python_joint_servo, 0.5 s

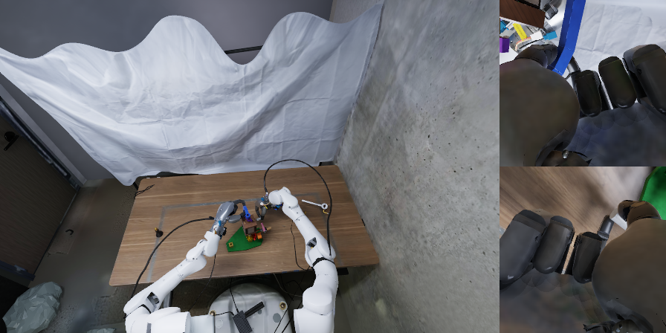R joints -7 -29 -46 -65 -31 11 59, 594 -108 69, -42 -12 -90, -88 -19 44, 10, tips -64 -156 216, -65 -174 217, -31 -144 124, -10 -148 121, 4 -149 111. L joints 34 46 50 -116 8 15 22, 563 -21 252, 34 -81 -48, 93 24 27, 12, tips -46 150 222, -45 170 222, -23 143 133, -4 147 129, 11 154 118. Camera -90 -40 1311, 67 -1 -75, -6 -100 -3
right.servo_j([-0.119, -0.504, -0.806, -1.132, -0.545, 0.183, 1.036])
right.gripper.move(0.010)
right.move_thumb(-0.064, -0.156, 0.216)
right.move_index(-0.065, -0.174, 0.217)
right.move_middle(-0.031, -0.144, 0.124)
right.move_ring(-0.010, -0.148, 0.121)
right.move_little(0.004, -0.149, 0.111)
left.servo_j([0.590, 0.798, 0.878, -2.033, 0.145, 0.265, 0.378])
left.gripper.move(0.012)
left.move_thumb(-0.046, 0.150, 0.222)
left.move_index(-0.045, 0.170, 0.222)
left.move_middle(-0.023, 0.143, 0.133)
left.move_ring(-0.004, 0.147, 0.129)
left.move_little(0.011, 0.154, 0.118)

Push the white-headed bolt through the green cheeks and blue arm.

right.servo_j([-0.116, -0.518, -0.844, -1.156, -0.519, 0.159, 1.022])
right.gripper.move(0.000)
right.move_ring(-0.010, -0.148, 0.122)
right.move_little(0.004, -0.150, 0.111)
left.servo_j([0.589, 0.798, 0.878, -2.032, 0.143, 0.269, 0.374])
left.gripper.move(0.000)
left.move_thumb(-0.047, 0.149, 0.222)
left.move_little(0.011, 0.155, 0.117)
